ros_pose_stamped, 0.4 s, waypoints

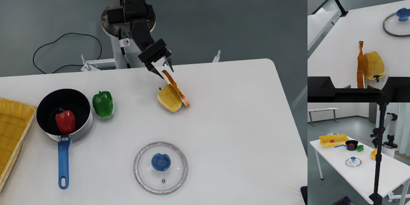R 379 78 80, 66 48 -58, 33 -88 -35, 40. Camera 973 -88 971, -48 10 -87, 18 98 1
pose: {position: {x: 0.3790, y: 0.0776, z: 0.0800}, orientation: {x: -0.886, y: -0.082, z: -0.392, w: 0.234}}
gripper: {position: 0.0399}

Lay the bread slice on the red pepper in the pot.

pose: {position: {x: 0.3889, y: 0.0737, z: 0.0882}, orientation: {x: -0.883, y: -0.079, z: -0.404, w: 0.224}}
gripper: {position: 0.0412}
